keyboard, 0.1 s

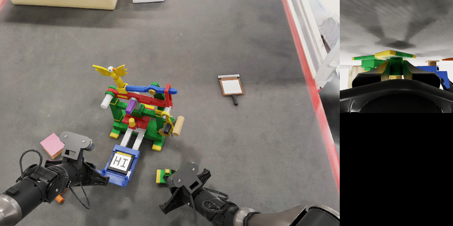R 3 755 289, -57 55 61, -74 -1 -68, 22. L -222 715 299, 12 86 50, -96 -3 28, 16. Camera 795, 0 83 56, 100 0 0

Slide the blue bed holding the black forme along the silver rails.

R> x22 L> d6 f1 s2 q2 x16
